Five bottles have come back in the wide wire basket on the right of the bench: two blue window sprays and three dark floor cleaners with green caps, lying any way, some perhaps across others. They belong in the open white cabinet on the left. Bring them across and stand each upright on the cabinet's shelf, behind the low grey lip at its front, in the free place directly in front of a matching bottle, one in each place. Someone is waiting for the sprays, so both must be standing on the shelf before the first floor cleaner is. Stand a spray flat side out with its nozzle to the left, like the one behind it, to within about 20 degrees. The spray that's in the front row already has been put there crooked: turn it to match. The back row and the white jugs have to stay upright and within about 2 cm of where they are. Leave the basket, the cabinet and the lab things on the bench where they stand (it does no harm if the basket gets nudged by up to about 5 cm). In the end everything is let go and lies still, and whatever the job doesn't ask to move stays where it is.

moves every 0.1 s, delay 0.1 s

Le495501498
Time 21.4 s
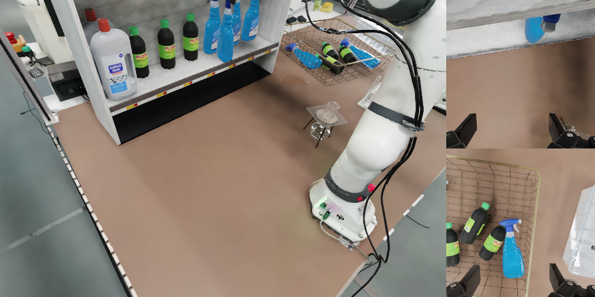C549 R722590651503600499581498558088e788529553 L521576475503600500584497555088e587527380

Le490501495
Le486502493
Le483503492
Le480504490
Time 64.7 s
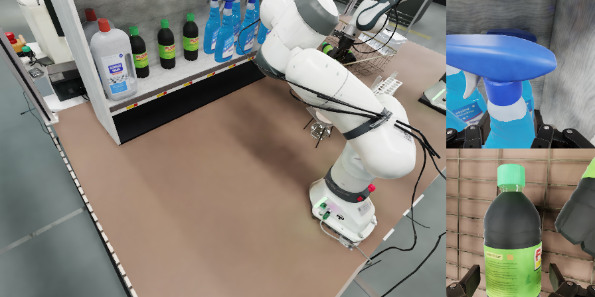C549 R676686585477596486579527555088e760542546 L558599555449550570580499560054e546567398

R499501500500500500460 L491518514
R500500501500500500460 L498521506
R500500500500500500460 L499519504
R501500500500500500460 L501512502
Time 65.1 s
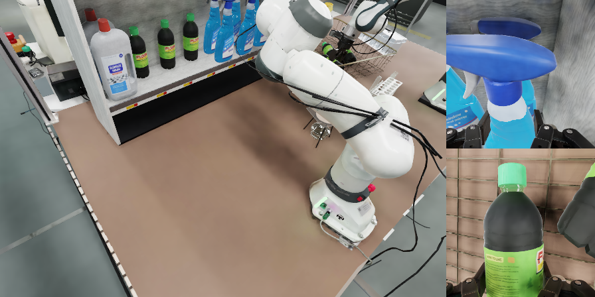C549 R675687585477596485579527555066e759543547 L555607559449550570580499560054e547572402

R501500500500500500460 L502508501
R501491500500500500460 L502504501500500499518
R500482500 L501504500500500499518
R500468500 L501504500500500499518
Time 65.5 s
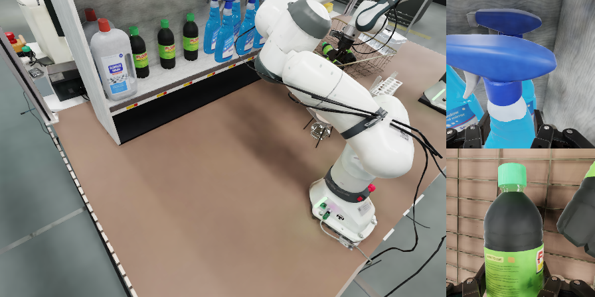C549 R676685585477596485579527555066e761541546 L555607560449550570580499560062e546573402

R499461500 L501506500499500500511
R501461499 L506506493
R500464499 L510506487
R497466496501498502490 L517503477
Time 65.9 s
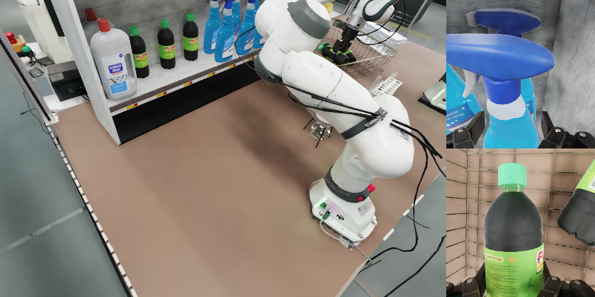C549 R675672585477596485579528555066e767536543 L556608559449550570581499559072e546572401

R494467494501497504490 L519501471
R491471490502496506490 L521502467
R487474487502495508490 L520503467
R482477482503493511490 L518499470499500498500
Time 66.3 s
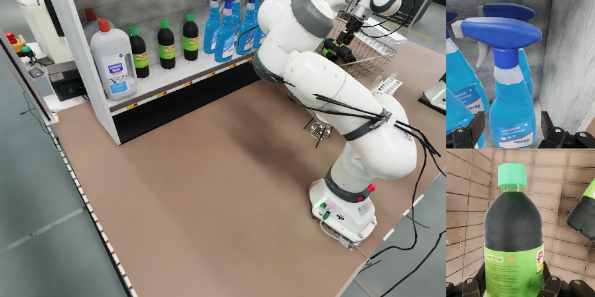C549 R672660582472595486574531560066e773531540 L564607548449550570581499559072e544568395

R480479481503492513490 L517496473499500496500
R479479480503492513490 L509487480499500492516
R479479481504491514490 L504482485498500490516
R478479480504491514490 L499475491498501487513
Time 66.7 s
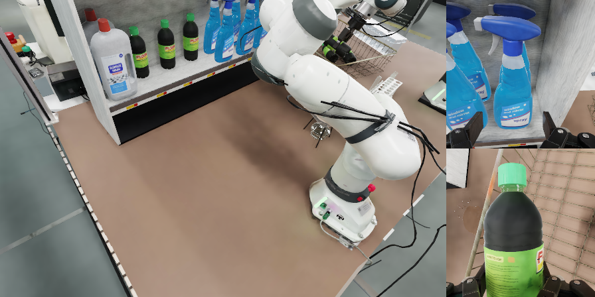C549 R664652574458589486560539570066e777529537 L570603539453553570580493559081e542566389

R479480479504491514490 L499473494498501485500
R478479480503491514490 L498471496498501484500
R477478481503492514490 L498471495497501485500
R477478481503491514490 L498470495497501485500
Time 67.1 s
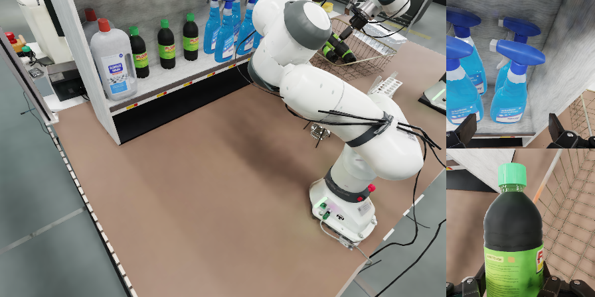C549 R655644565442580483539546580066e778528535 L568588537467564570577475559089e539568385

R477479480504491514490 L498470495497501485500
R477478480504491515490 L499472496498502485500
R476477481503492515490 L499474496498502485500
R476478480503492514490 L500478494498502487500
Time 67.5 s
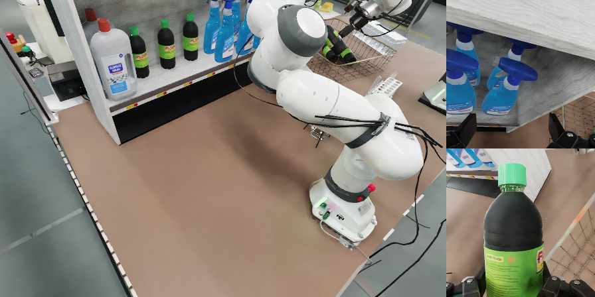C549 R646637556430568478519547586066e778528534 L567575535483570569570459558089e538570384

R476480480503491514490 L501480492498503490500
R476481480503492514490 L504485491499503493500
R475481481503492514490 L503489490500503494500
R474482482504493513490 L503495488500504496500
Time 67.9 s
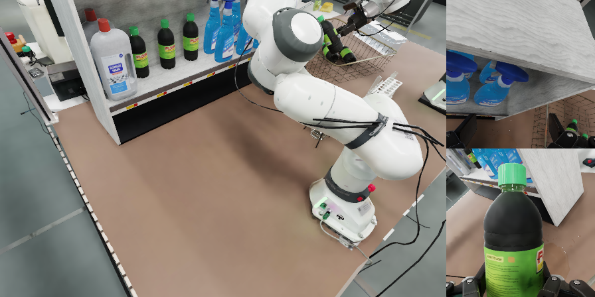C549 R637631547422556472499544590066e775529534 L567566532493571570567452556089e537571383

R474483480503493512490 L504499485500505498500
R474486480503494512490 L506505483501506500500
R473486480503495512490 L508508483501506502500
R472487482504496512490 L508514481502507505500
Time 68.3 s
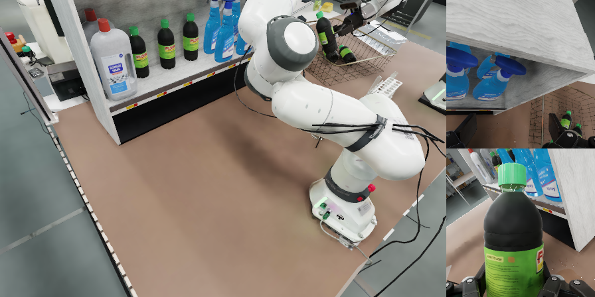C549 R628627540417545467485539591066e772531535 L569566527498570571571451551089e535574379

R472488481504495512490 L509516480503507507500
R471489481503496511490 L511520478504507509500
R471491482502496511490 L510524478504508511500
R470492482503497510490 L510526478504508512500
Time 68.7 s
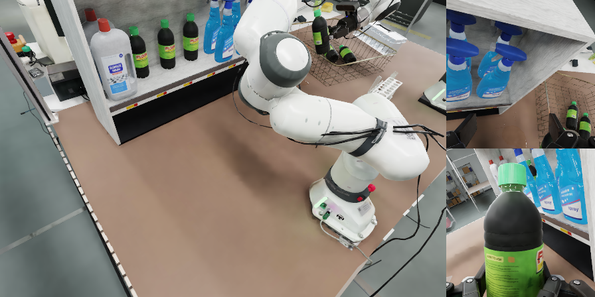C549 R618624532413534464474531592066e765535536 L572572519497567574581458541089e531578370

R469492481503497510490 L511527478504508511500e495505468
R469492482503498510490 L510526478504507511500e497502466
R469492481503498511490 L509525478504507511500
R471494483503498510490 L509522479504506511500
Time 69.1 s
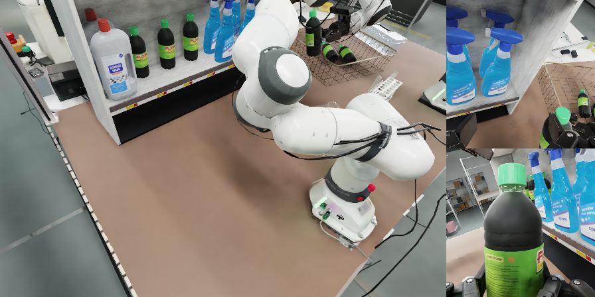C549 R605623523411523461465521591066e757542536 L577582509493561579592473528089e529581357

R471494483503498510490 L510522482504507509500e500503474
R472492484502498509490 L508521484503506509500e502498474
R473492485502498509490 L506520483503505509500
R476493487502498508490 L507516485502504508500
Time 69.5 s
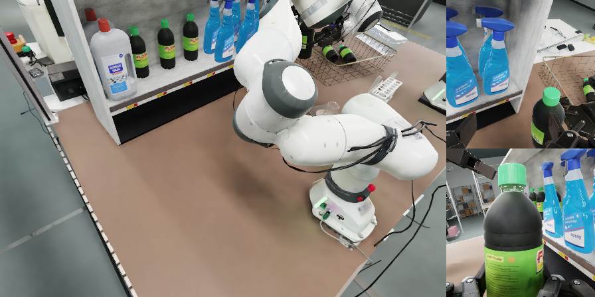C549 R595623517410515459461514591066e750548536 L580589503493556582597484520089e529582348

R477493487502498508490 L509516488502505506500
R480494488502498507490 L505514490502505505500e504497483
R481493489502499506490 L505514488502504505500e505494481
R484493491501499505490 L503512489502503505500
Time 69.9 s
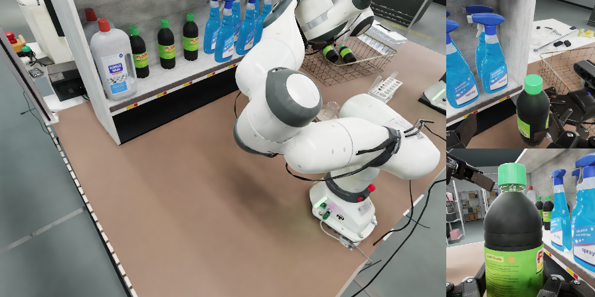C549 R587623512410508457457507590066e744555535 L582595498493553585599493513089e530583342

R486493491501499505490 L504508492501502503500
R489494493501499504490 L503506497501502501500
R491494495500499503490 L502505497501502502500e502495495
R492493496500499503490 L503506496e504493493
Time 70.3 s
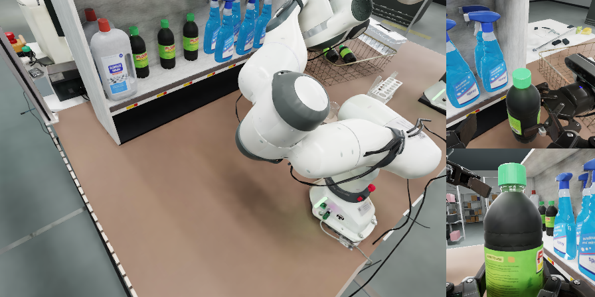C549 R583623509410505456456503590066e741560533 L583598496493550586600498510089e531581337

R493493495500499503490e496504490 L502507494500501502500
R493494495501499503490e496504489 L502504497
R493493493500499503490 L501502499
R493493495
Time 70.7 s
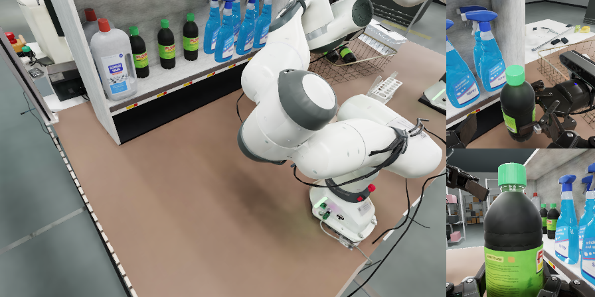C549 R581623507411502455455501589066e740562531 L584599494493550586600500508089e532579335

R495494500
R498494499
R499492499
R499493499
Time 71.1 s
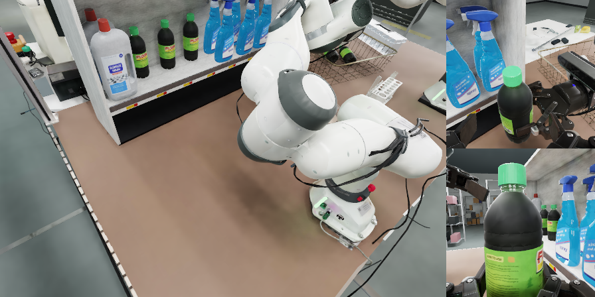C549 R579623507411502455455501589066e739563531 L584599494493550586600500509089e532580335

R499493499
R499493499
R500495499
R500498499
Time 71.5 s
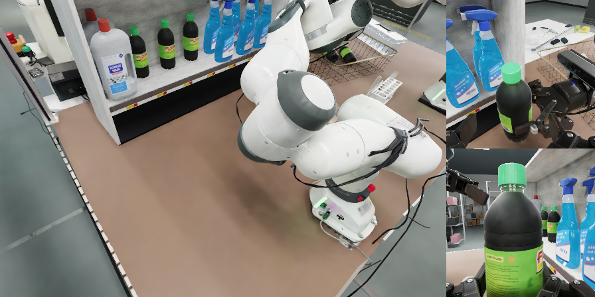C549 R579621507411501455455501589066e739563531 L584599494493550586600500508089e532580336

hold
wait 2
L499503505
L499506509
L497511519500500499500
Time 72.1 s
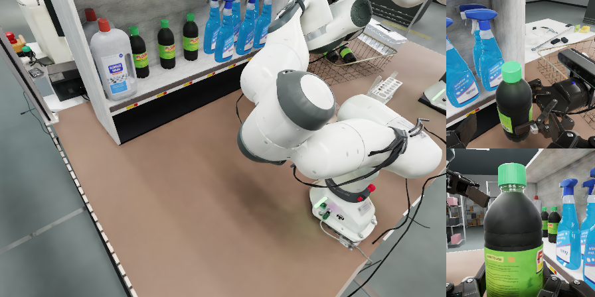C549 R579621507411501455455501589066e739563531 L584600495493550586600500508089e532580337

L497514525
L496514527500500499500
L498513526
Re500499493 L497511523
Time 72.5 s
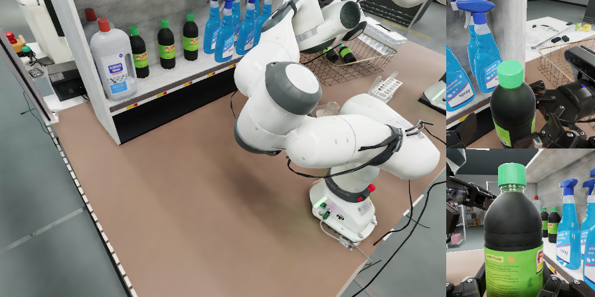C549 R579621507411501455455501589066e739563530 L583606504494551586600498508089e530582346

Re500499492 L498511522
L498508517
L498505513
R500500503 L498501505501500499460
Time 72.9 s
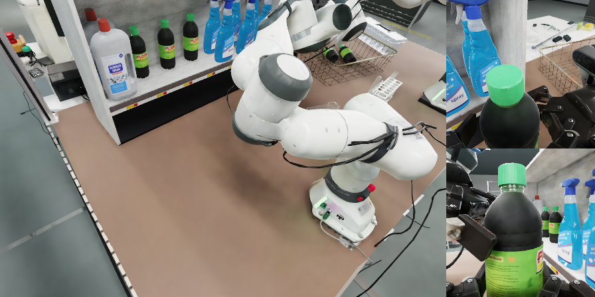C549 R579621506411501455455501589066e739563528 L582611512494551586600498508089e528583354

L499499502501500499460
R500500497 L499499500500500500460
L499499500500499500460
L500499500500499500460
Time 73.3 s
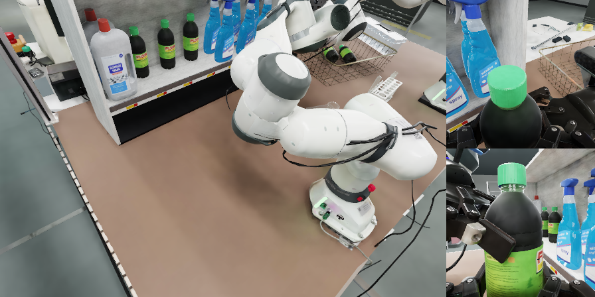C549 R579621506411501455455501589066e739563529 L582611513494551586600498508066e528583355

L500499500500499500460
R500500501501500501523 L500499500500500500460
R500500501501500500523
R500500501500500500523
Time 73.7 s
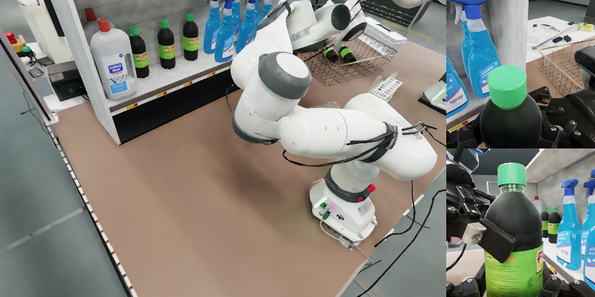C549 R579620506411500455455500589069e739563528 L582611513494551586600498509065e529583355

R501503500500500499516 L500498500
R507506502500500500507 L494496497501499500490
R513503506 L488498493501498500490
R524500512e513479500 L477499486500496501490
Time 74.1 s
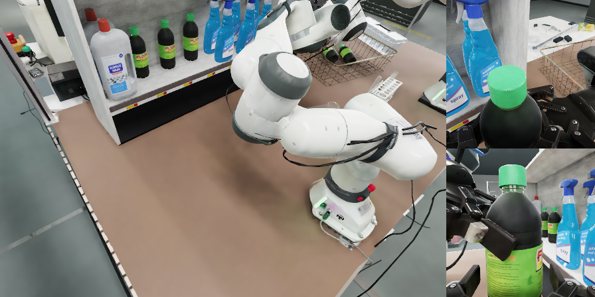C549 R580621507411500455455500589088e740561529 L580611512493551586600498510065e529582353

R531499515e517473500 L473499482500495501490
R533501516499501498500 L470498481501494500490
R530502517499502496500 L472499481500495500490
R526504522496505493500 L472499482500495500490
